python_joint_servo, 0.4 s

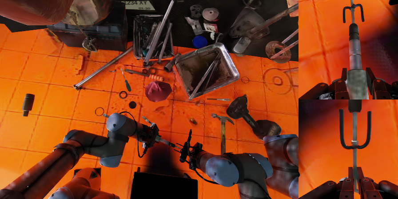R joints 1 -93 -132 -47 91 26, 123 -89 55, -2 -4 -100, 90 -43 0, 7. L joints -107 -98 -144 -35 48 101, 206 85 40, -30 -61 -73, -90 44 0, 31. Camera 263 151 755, 23 -4 -97, -5 -100 3
right.servo_j([0.015, -1.616, -2.309, -0.828, 1.586, 0.449])
right.gripper.move(0.007)
left.servo_j([-1.872, -1.717, -2.520, -0.614, 0.830, 1.764])
left.gripper.move(0.031)

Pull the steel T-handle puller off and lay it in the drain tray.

right.servo_j([0.050, -1.544, -2.376, -0.837, 1.590, 0.485])
right.gripper.move(0.000)
left.gripper.move(0.000)
